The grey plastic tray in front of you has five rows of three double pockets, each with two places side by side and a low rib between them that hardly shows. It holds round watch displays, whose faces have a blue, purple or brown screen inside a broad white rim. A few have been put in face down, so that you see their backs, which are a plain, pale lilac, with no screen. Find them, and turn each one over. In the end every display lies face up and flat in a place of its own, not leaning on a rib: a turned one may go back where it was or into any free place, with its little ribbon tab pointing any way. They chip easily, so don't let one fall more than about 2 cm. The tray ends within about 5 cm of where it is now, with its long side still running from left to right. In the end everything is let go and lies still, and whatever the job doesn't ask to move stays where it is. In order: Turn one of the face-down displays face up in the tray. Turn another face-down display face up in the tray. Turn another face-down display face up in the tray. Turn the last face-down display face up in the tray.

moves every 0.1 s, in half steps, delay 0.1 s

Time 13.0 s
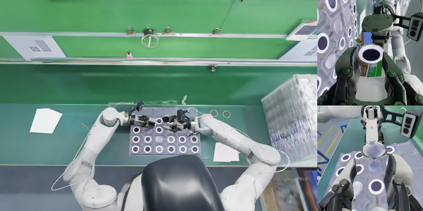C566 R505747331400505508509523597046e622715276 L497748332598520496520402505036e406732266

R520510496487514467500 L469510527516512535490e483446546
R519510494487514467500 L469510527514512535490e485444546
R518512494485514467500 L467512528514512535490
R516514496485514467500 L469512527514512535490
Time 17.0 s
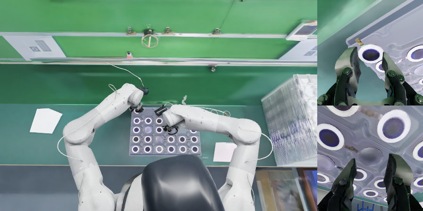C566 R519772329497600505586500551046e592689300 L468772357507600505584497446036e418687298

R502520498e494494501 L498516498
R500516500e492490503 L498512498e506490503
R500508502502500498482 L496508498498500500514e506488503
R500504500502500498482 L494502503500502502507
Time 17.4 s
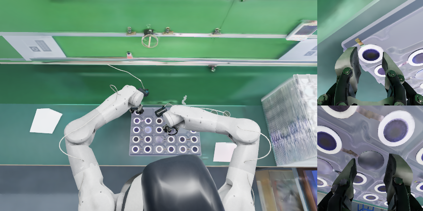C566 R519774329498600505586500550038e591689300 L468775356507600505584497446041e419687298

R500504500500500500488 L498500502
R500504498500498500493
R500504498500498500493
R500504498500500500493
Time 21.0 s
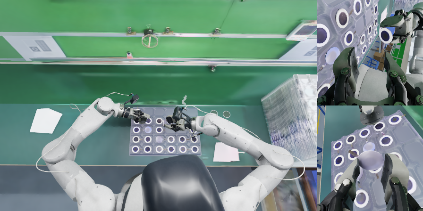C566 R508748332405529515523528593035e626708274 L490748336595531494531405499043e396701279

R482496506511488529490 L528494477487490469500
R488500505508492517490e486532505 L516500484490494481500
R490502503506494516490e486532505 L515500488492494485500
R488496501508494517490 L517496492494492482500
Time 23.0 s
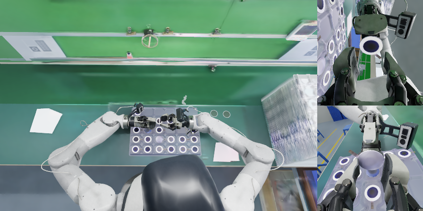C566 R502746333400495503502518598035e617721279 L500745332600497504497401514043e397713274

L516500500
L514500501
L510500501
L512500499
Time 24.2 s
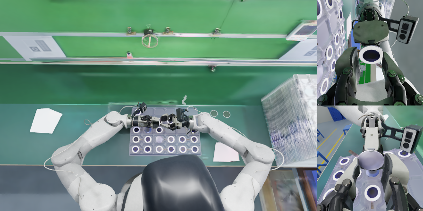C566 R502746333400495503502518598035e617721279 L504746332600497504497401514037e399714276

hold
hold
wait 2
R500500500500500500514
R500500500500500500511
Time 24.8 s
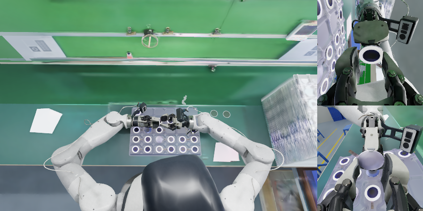C566 R502746333400495503502518598038e617721279 L504746332600497504497401514037e398714276

R508500501500500500508 L494502501503504508490
R514500501 L485504508506504516490
R528502501500510498500 L478506518511506525490
R536502502500520496500 L476510523513510533490
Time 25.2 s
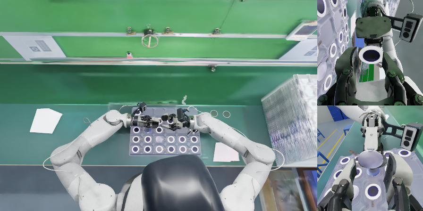C566 R505746333400495505504518598045e620720276 L503747332600507500507401511037e398711277

R544500500500528496500 L477510528514510535490
R546500497500532496500 L477512530516510535490
R542500494498528498500 L481514528515510533490
R533498493498522498500 L481512530513510533490
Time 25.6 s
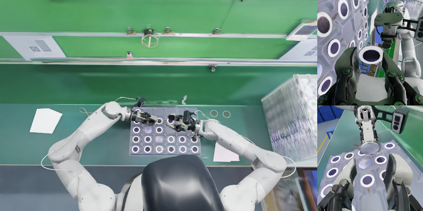C566 R514746334404498526525518595045e627718268 L499751336595532493532405499037e400705282

R518498494500512500500 L481514530514510535490
R505498493 L483512532516510535490
R500500496 L483514530515510533490
L483514530513510533490e525482526
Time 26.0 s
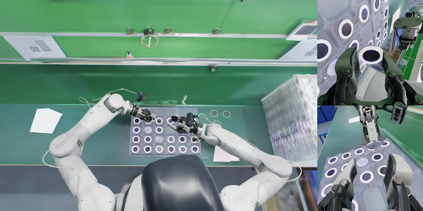C566 R516746333405498531530518594045e630717264 L496755341583555490553416486037e403699287

L483516530514510535490e527484525
L487510531515510533490
L489510531515510531490
L485516530513510533490
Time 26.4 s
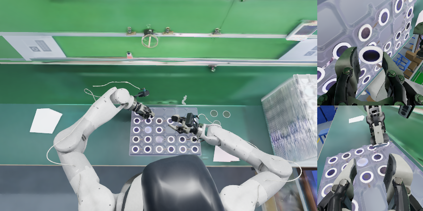C566 R516746333405498531530518594045e630717264 L492759346567574490570433473037e409695292

L485518528514510535490
L487516527514510535490
L486516525513512533490
L487518527515512533490
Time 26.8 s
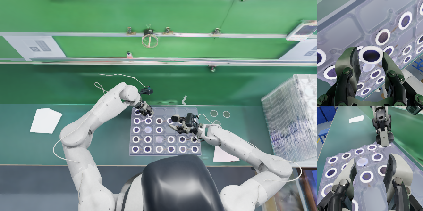C566 R516746333405498531530518594045e630716264 L490763350546589492580455461037e416690297

L485520526515510533490
L488520521513510531490
L491512515508506521490
L493510513508504517490
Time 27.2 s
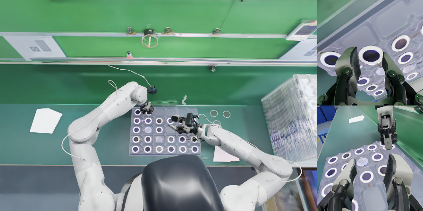C566 R516746333405498531530518594045e630716264 L488768353527596497584476451037e423687300

L491512515508502517490
L495512511506504516490
L493510511505504514490
L493504509505502510490e515482505
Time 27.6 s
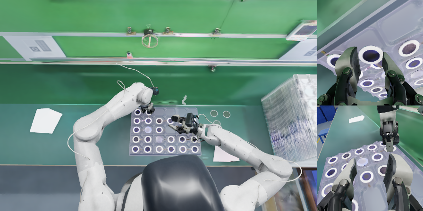C566 R516746333405498531530518594045e630716264 L486770355516599501584487448037e428686302

L495504507505500510490e515482505
L495506509507502511490
L499510506505504512490
L498508504503502508490
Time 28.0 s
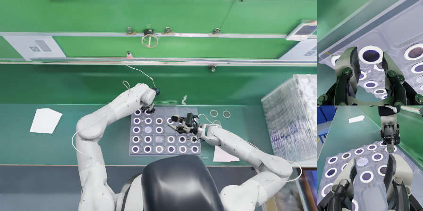C566 R516746333405498531530518594045e630716264 L486772356508600504584495445036e431684303

L496502504
L494498505
L496498504
L496498504
L496498504
L498498504
hold
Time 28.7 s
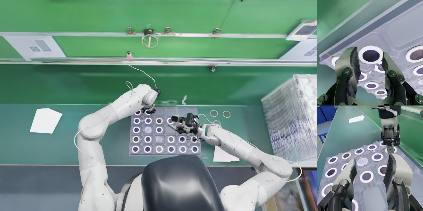C566 R516746333405498531530518594045e630716264 L485772356507600504584496446036e432684303

hold
hold
L500506504
L499510508
L500514504
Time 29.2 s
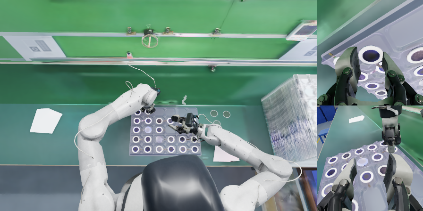C566 R516746333405498531530518594045e630716264 L485773358507600505584497446036e432684303

L500514498
L502510496500502500514
L502506496500502500507
L502504496
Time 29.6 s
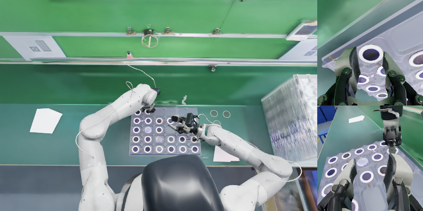C566 R516746333405498531530518594045e630716264 L485774358507600505584497446044e433685303

L500504496
L500504498
L500504498
hold
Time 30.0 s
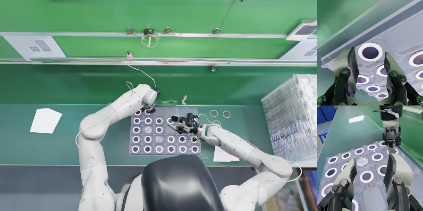C566 R516746333405498531530518594045e630716264 L485774357507600505584497446044e433685303

L500490500
L502478500
L501464486
L503458470
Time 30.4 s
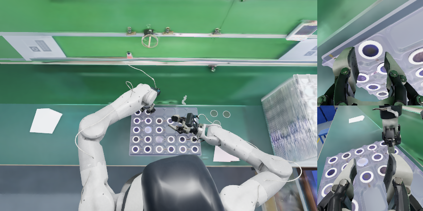C566 R516746333405498531530518594045e630716264 L485771356507600505584497446044e431683303

L503466447e465460488
L503478433e462464486
L497486430
L499496432
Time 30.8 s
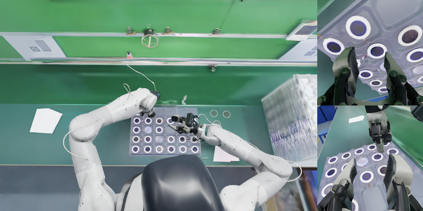C566 R516746333405498531530518594045e630716264 L485767345507600505584497446044e424678300

L502500438
L501504446
L500504458
L499502472
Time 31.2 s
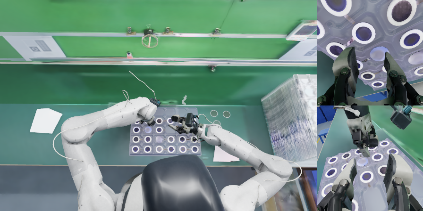C566 R516746333405498531530518594045e630716264 L485768334507600505584497445044e419676298

L500506480
L500510484
L500512484
L499512486
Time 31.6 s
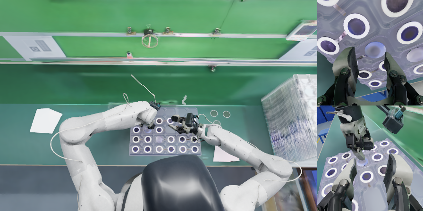C566 R516746333405498531530518594045e630716264 L485769331507600505584497445044e418677298

L499510488
L499510490
L499510490
L499508490
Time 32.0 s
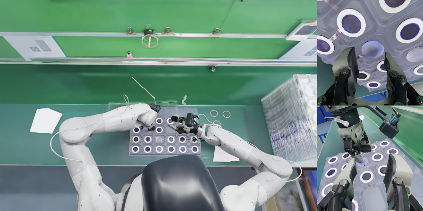C566 R516746333405498531530518594045e630716264 L485771328507600505584497445044e418678298

L499504494
hold
hold
hold
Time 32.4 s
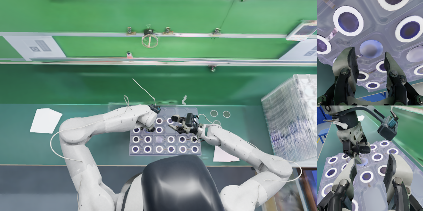C566 R516746333405498531530518594045e630716264 L485772328507600505584497445044e417679298

L500510498
L500518496
L500516496
L500512498
L500512500
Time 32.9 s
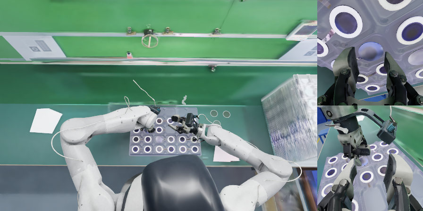C566 R516746333405498531530518594045e630716264 L485775327507600505584497445044e418680298

L500508500500498500485
L500504500500498500485
L500504500500500500490
L500504500498500502493
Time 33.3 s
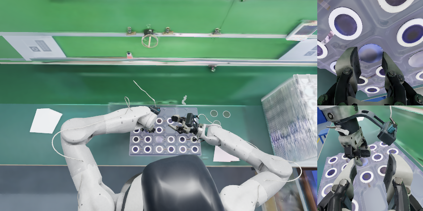C566 R516746333405498531530518594045e630716264 L485775328507600505584497446036e418680298

L500504500498500502493
L498502498500500500493
L498490498
L498478498
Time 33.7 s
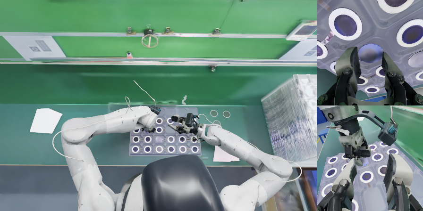C566 R516746333405498531530518594045e630716264 L485774327507600505584497446036e418679298

L500480500
L502488502
L502496500
L502496500
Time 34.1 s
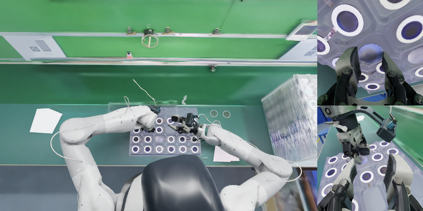C566 R516746333405498531530518594045e630716264 L485772327507600505584497446036e417679298

L502496502
L502496502
L502496502
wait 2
L500494500497496492490
L502486500494494484490
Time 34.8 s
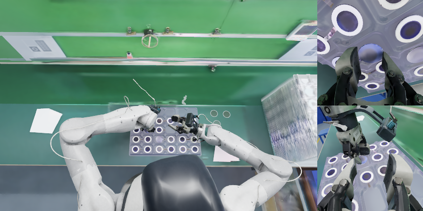C566 R516746333405498531530518594045e630716264 L485771328510599504585493447036e415679296

L504480502489490475504
L510476499487488467500
L508474503488486465500
L510474503489486467490
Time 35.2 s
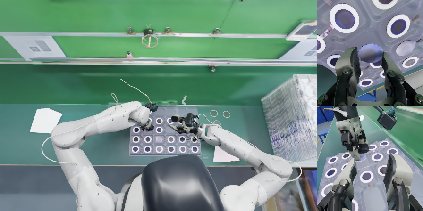C566 R516746333405498531530518594045e630716264 L487766327529596498585473454036e409681293

L514476503487488467490
L515478505486488465504
L515478507488486465500
L515480507489486467500
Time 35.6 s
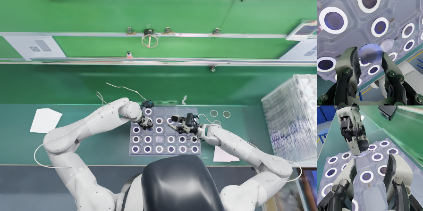C566 R516746333405498531530518594045e630716264 L492760328554584492577446466036e401687287

L519480504487486467500e478538478
L519482504486486465490e482540478
L521482504486486465504
L519484506487486467500
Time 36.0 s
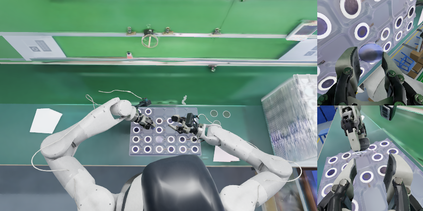C566 R516746333405498531530518594045e630716264 L496755328572569491566429477036e398692284

L521486506487486467500
L521488506487486467500
R500500500500492500500 L522488504487486467500
R502500500500482500500 L522488504486486465500
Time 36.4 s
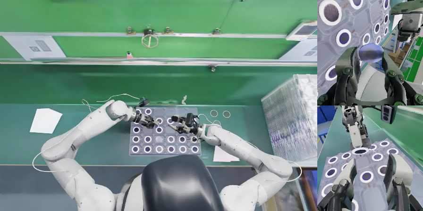C566 R516746332404498527526519595045e629717266 L502750330589546493545411492036e397698281

R502500504500472498500 L522490504486486465500
R502500504500466498500 L522494504487486467490
R503500508502470500500 L526494501487488467490
R503500510502478500500 L524494502487488469504e509548489
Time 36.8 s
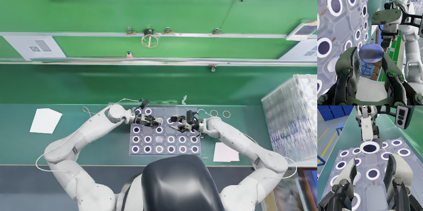C566 R516746332400498505505519598045e625717271 L507747331597523499523403503035e397705279

R501500508502488500500 L514500501492492481500e507536489
R501498506 L512500501492494483500
L514496503492494483500
L514502501492494485500
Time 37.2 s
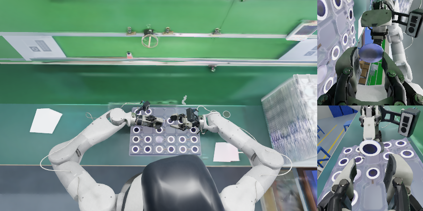C566 R516746332400498502501518598045e623717273 L510746331599512502511401509035e398710278

L512500501495494486500
Re501486508 L506502501497496490500
Re501484508 L508502501497496490500
L510502501495494488500
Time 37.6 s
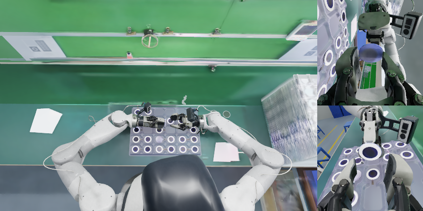C566 R516746333400498501501518598045e623716274 L511745331600504505503401512035e400713278

L512502499493494487500
L506504499495496492500
L502504500
hold
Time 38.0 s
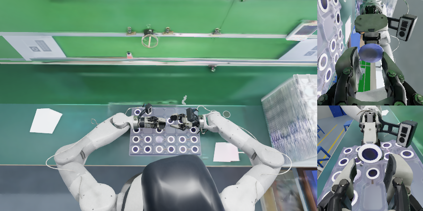C566 R516746333400498501501518598045e623716274 L513745331600498507497401515035e401715277

hold
hold
hold
R492500501
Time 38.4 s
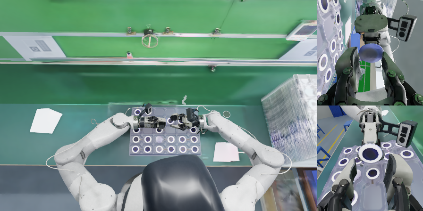C566 R516746333400498502501518598045e623716275 L513745332600498507497401515035e401715277

R486500499
R484498498
R485498495
R489498495
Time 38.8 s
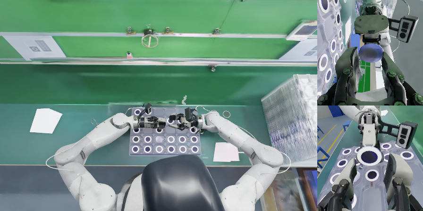C566 R513746333400498502502518598045e623716275 L513746332600498507497401515035e401716277

R490498497
R488498497e497488510
R486498497e495488511
R492500497500500498482
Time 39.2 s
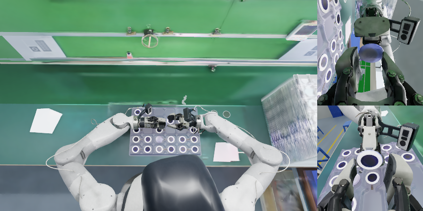C566 R511746333400499502502518598043e622715276 L513746332600498508497401515035e401716277

R496500498498500500482
R500498498498500500488
R500498500500500500492
R500500500500500500492
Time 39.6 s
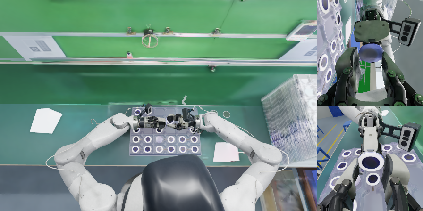C566 R511746332400499502502518598037e622714277 L513746332600498508497401515035e401716277

R500500500500500500492
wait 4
L500500498500502500514
L500500498500502500512
R508502501497504492490 L492500503500500500508
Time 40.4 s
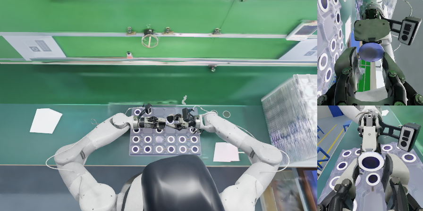C566 R511746332400499502502518598037e622713277 L513745331600498506497401515046e400715277

R515504505493508487490 L482502504
R521504512490510477490 L478502504503500508500
R524510516487512469490 L480504502506504516500
R526508519487514469490 L481504496511510525500
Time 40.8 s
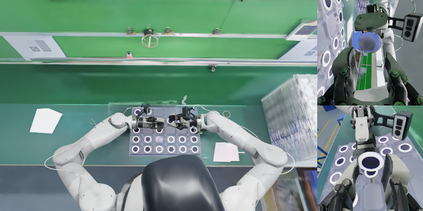C566 R515748335402515509513525596037e625709275 L510746331600503505502401513046e399713277

R524510520487514469490 L481508490513512531500
R522512520487514467490 L483510488514512535500
R522510520487514467490 L486512483514512535500
R520512520487514469490 L490512483515512533500
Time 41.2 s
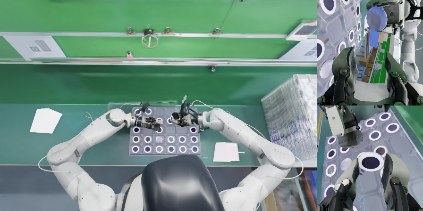C566 R520752340410539517530530591037e627703274 L507750328596527498527404503046e397707278

R520512522487514469490 L490514483513512533500
R518514520487514467490 L492514483513512533500
R516512522487514467490 L494514484513514533500
R516512520485512469490 L494514482513514533500
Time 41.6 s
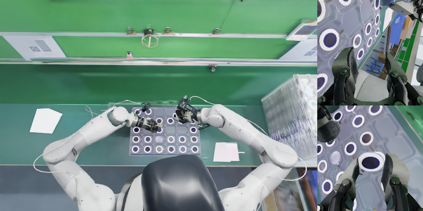C566 R525756345426563521549530582036e625697278 L505755324585552493551415489046e397701280

R519514524487514469490 L496514482514514535500e509486513
R521516526487514467490 L498514480514514535500e512488517
R519516524485514467490 L502510484513512531500
R517516526487514469490e463492536 L500512484513512531500
